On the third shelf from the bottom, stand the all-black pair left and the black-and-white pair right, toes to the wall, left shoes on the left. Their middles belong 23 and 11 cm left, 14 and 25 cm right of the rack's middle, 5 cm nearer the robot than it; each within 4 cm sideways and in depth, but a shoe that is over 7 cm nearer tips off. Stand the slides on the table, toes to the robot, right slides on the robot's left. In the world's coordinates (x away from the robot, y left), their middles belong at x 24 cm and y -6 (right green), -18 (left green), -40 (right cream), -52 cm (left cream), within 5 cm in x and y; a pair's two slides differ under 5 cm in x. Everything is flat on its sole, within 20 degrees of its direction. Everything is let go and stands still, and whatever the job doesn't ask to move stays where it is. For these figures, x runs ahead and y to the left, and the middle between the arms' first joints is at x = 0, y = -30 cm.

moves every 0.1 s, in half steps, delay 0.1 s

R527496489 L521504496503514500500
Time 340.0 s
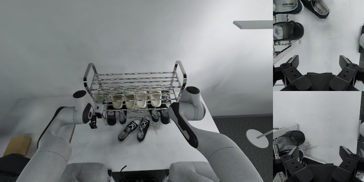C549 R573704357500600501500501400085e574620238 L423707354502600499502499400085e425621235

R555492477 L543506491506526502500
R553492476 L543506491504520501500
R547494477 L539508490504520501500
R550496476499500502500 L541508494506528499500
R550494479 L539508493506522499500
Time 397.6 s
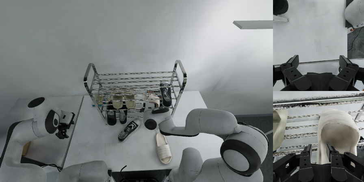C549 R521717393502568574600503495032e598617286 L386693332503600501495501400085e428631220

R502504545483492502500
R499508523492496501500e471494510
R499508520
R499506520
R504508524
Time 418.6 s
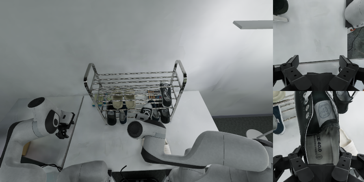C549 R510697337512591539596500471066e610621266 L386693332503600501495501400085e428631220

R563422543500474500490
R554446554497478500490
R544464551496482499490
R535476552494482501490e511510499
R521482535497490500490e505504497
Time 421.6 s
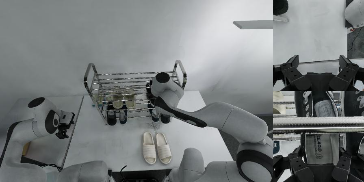C549 R532684390499595531600500502066e609620279 L386693332503600501495501400085e428631220

R497504500502498501511
R497504500500498500511
R498500499500500500505
R500500500
hold
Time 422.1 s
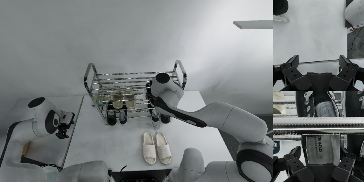C549 R531684390499595531600500503077e610621278 L386693332503600501495501400085e428631220

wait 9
R501490470
R503480443
R505476434
R506480438500500503508
R502484437499500504508
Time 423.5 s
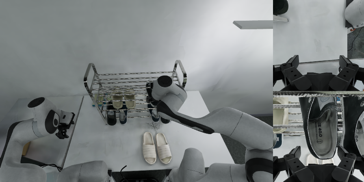C549 R532680380498595531600501503078e617624273 L386693332503600501495501400085e428631220

R500482433499500507505
R497480433500502518500
R492484434503502528500
R491490444503500525500
R487494446505504525500e540550448
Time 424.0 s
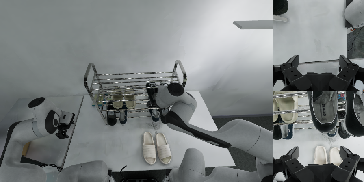C549 R530676364483593533599516503085e629634265 L386693332503600501495501400085e428631220

R473490444509508530500e534550443
R480494455509504520500
R483500458512508517500
R464496458515514523500
R468498463515510517500
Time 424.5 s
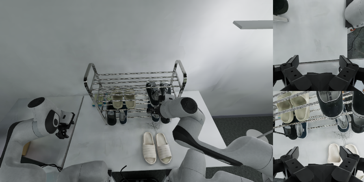C549 R524673352466584542593537499085e637645254 L386693332503600501495501400085e428631220

R473510470517512511500
R458500479521518515500
R431508474530522514500
R435522485529526508500
R461510504517516504500
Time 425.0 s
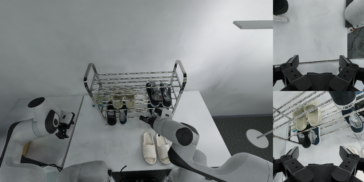C549 R512674344463569563586550495085e634647243 L386693332503600501495501400085e428631220

R458512510517514498500
R452516515521516499500
R450520511520514498500
R454528522515512494500
R456516529516514493500
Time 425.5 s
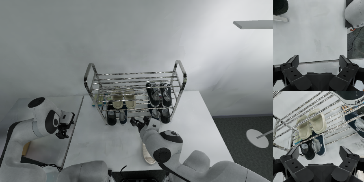C549 R500680346473557577586551493085e613633235 L386693332503600501495501400085e428631220

R444528524518514491500e391444507
R443534531514510489500e390446521
R448524535513506487500
R442530533513506487500
R459524526509504492500
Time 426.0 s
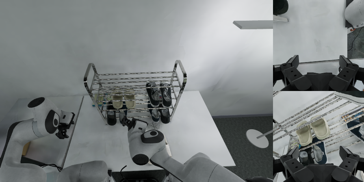C549 R487687353485549586590543492085e589622239 L386693332503600501495501400085e428631220

R462522528505502491500
R459524534504500488500
R446536541504500485500
R458526533503500490500
R463520532500498490500
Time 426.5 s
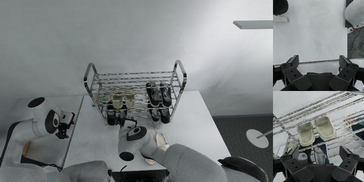C549 R476694361490546588594534493085e572615252 L386693332503600501495501400085e428631220

R459522534500494487500
R448538548498494483500
R463526539499496489500
R467520535496494489500
R463520537493490487500
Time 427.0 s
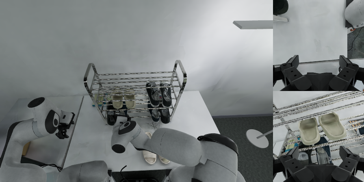C549 R467701369491547588597523498085e562613270 L386693332503600501495501400085e428631220

R453534552490490484500
R465526543493494489500
R470518537493492489500
R465516536490486487500
R461526548486488486500
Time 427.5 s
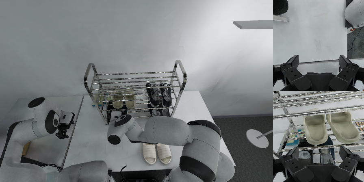C549 R458706378489554584599512506085e557615284 L386693332503600501495501400085e428631220

R472524544488492490500
R479512526491492492500
R482508519492492494500
R485512524491494492500
R487514523492496494500
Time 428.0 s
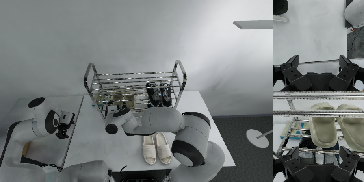C549 R451710387486562578599504514085e554618296 L386693332503600501495501400085e428631220

R489508517494496495500
R491506511495496496500
R493508512495496496500
R491508514495496496500
R491508514494498498500
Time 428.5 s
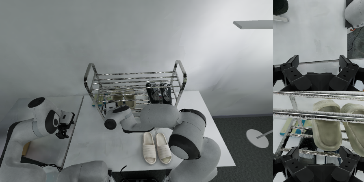C549 R449712390486565575598501518085e552620301 L386693332503600501495501400085e428631220

R494506511
R498504506
hold
hold
hold
R496504517502498507460
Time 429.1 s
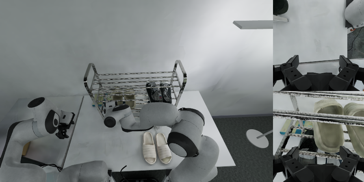C549 R448713392486567573598501518085e552621303 L386693332503600501495501400085e428631220

R493508533506498515460
R493512543508498522460
R493512541506498521460
R488504537509498520468
R490504538509498520477
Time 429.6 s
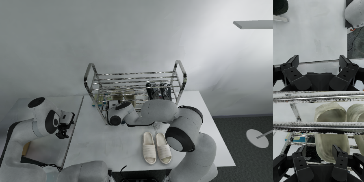C549 R446714400476560576597514520051e551624308 L386693332503600501495501400085e428631220

R492516532504498514486
R494522523502498507494
R493522518
R493522515
R497514510
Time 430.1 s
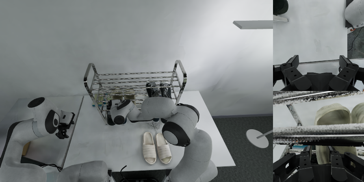C549 R445719406470556578595521522032e550627313 L386693332503600501495501400085e428631220

R498504506
R500502500500500500468
R500502500500500500468
R500502500500500500472
R500502500500500500481
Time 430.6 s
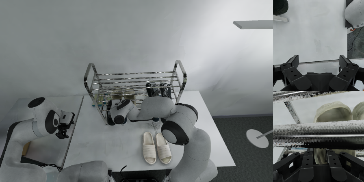C549 R444720407470555578595521522015e550628315 L386693332503600501495501400085e428631220

R504504501500502500489
R503502500500500500493
R500500500500500500493
R500500500500500500494
hold
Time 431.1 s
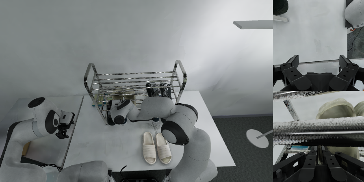C549 R445720407470555578595521521006e550628314 L386693332503600501495501400085e428631220

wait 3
R499492489
R499484479
R497484459
R496490448500500503494
R494498441501502506494
R494498441
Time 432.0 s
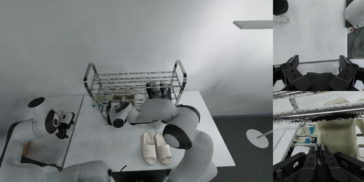C549 R444718399470556577595523521006e550625310 L386693332503600501495501400085e428631220

R496494442502500504494
R496494448501500506494
R499496466
R499496473
R496496473502500504494
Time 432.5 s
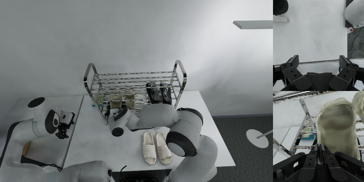C549 R443718386468555577594526521006e551622303 L386693332503600501495501400085e428631220

R497496472
R498494477
R499496486
R499498489
R500502487
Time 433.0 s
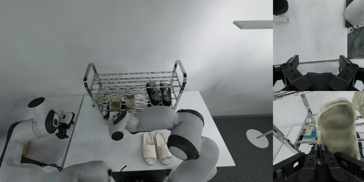C549 R442718381467554577594527521006e551621300 L386693332503600501495501400085e428631220

R499506486
R499504486
R498500493
hold
R500496500502500501527
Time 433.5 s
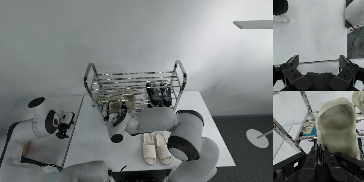C549 R442720378467554578594527521005e550620300 L386693332503600501495501400085e428631220

R500496500502500501527
R500498500502500501524
R501500498500500500516
R501500498500500500508
hold
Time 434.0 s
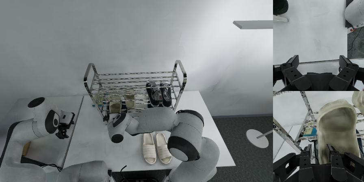C549 R442719378467553578594527521032e550620300 L386693332503600501495501400085e428631220

hold
hold
hold
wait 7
R500490510492500494500
R498480522487498487500
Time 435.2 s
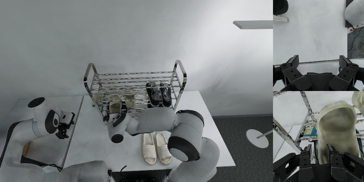C549 R442719378467554578594527521032e551620300 L386693332503600501495501400085e428631220

R491478536482494488500
R486488543479492491500
R486504545478490492500
R484502549479490494500
R485502544483492496500
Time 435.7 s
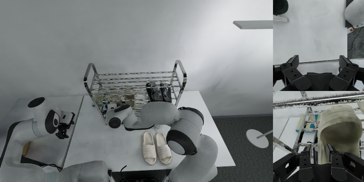C549 R440716388469569566595522522032e551622305 L386693332503600501495501400085e428631220

R483502540487492497500
R487502523494496498500
R492508519
R498510519
R495508525
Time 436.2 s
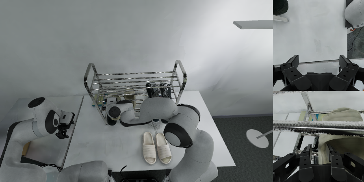C549 R438717395468574559595522523032e551626312 L386693332503600501495501400085e428631220

R498506519
R495502506
hold
R499500502500498500468
R499500502500498500468
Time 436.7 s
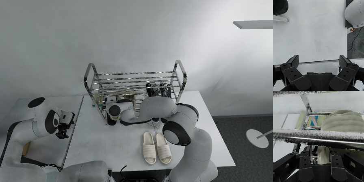C549 R437718397468574559595522524030e550627314 L386693332503600501495501400085e428631220

R500500503500500500472
R499502502500500500481
R499502502500500500487
R499500502500500500488
R499500502500500500489
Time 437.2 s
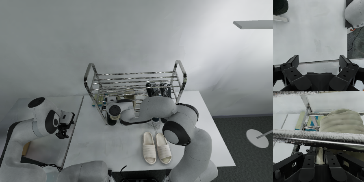C549 R437718398468574559594522524011e551627314 L386693332503600501495501400085e428631220

R500500500500500500489
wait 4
R499494494
R500490487
R500488482
R502492481
R503496487
R502498494
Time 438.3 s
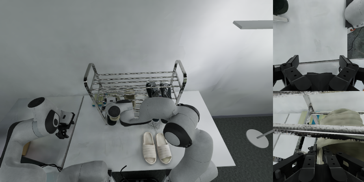C549 R437716395467574559594522524010e551626312 L386693332503600501495501400085e428631220

R503496497
hold
hold
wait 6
R504496473505496484490
R507490447511490470490
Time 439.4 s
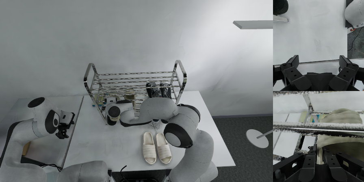C549 R438716394468574559595520525010e551625310 L386693332503600501495501400085e428631220

R512486425512488466490
R517488429511484468490
R518500465505490481490
R513500465501488483490
R518498453503480474490
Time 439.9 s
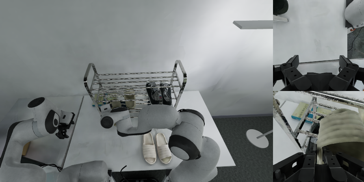C549 R441714379480575563593494536010e552620299 L386693332503600501495501400085e428631220

R526496433501476470490
R525492435501476473490
R521494452499474473490
R520498460494474472490
R516496461493474474490
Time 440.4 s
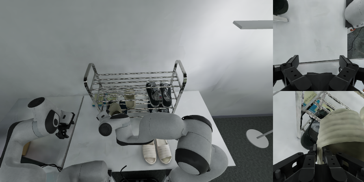C549 R446713365486579560578471556010e554616289 L386693332503600501495501400085e428631220

R512494463492474475490
R509498466491472477490
R507500472488472477490
R505502475488472477490
R502504476486470479490
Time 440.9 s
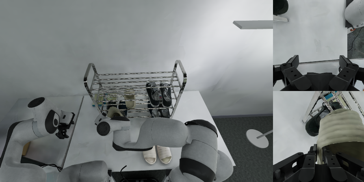C549 R449713356491586550553462575010e556615283 L386693332503600501495501400085e428631220

R498506477485470480490
R498510480485470483490
R497514482484470485490
R495518481483468486490
R497520482483468486490
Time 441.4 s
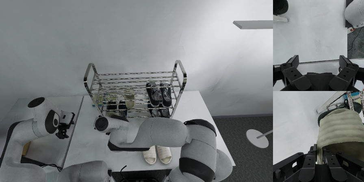C549 R450716350494593536523466591010e555615284 L386693332503600501495501400085e428631220

R495522483483468486490
R500526484483468486490
R500528487482468488490
R504530488482468490490
R504532488482468490490
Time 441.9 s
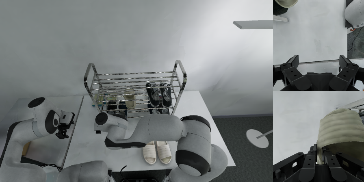C549 R450723345498598520491479597010e553617290 L386693332503600501495501400085e428631220

R510534488481468492490
R510534488482468493491
R513532490481466495491
R516534487482466493491
R520534485483466496491
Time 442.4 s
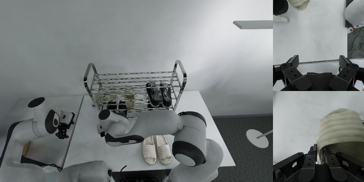C549 R454733342502600504461497592010e552619297 L386693332503600501495501400085e428631220

R520532488483468499491
R524530486481468498491
R525530485481466498491
R527530483483466499491
R528528484483466499491
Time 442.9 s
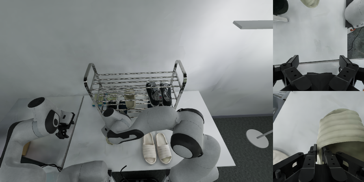C549 R461741337506599489434512574010e553621302 L386693332503600501495501400085e428631220

R531528481483466499491
R531526481482466500491
R532526482482466503491
R536526481483466502491
R535526479483468502491
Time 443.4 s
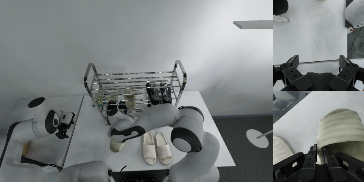C549 R470748332512596477414522547010e555622307 L386693332503600501495501400085e428631220

R536526481483468502491
R537530483483466502491
R538534485485466503491
R534544489485468503491
R531548494486474504491
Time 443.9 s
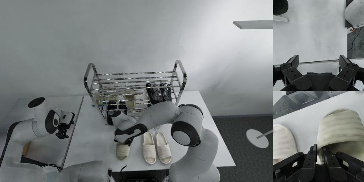C549 R480756327520592467405526515010e557625314 L386693332503600501495501400085e428631220

R514532501493486502491
R504526508e514526543
R498526512502496501491e513530544
R498524506
R500524510
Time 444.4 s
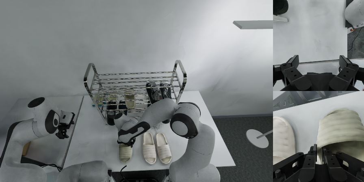C549 R484764327522591464403525504010e559631323 L386693332503600501495501400085e428631220

R498520509
R498526509e503524528
R499522507e510526532
R499520504
R499516502
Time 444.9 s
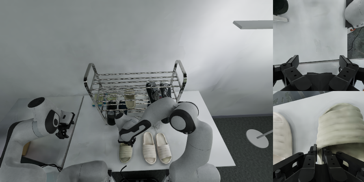C549 R484768329522591464403525504010e560636328 L386693332503600501495501400085e428631220

R496518502
R497522503
R497524503e504526527
R497518500e508524525
R498512499
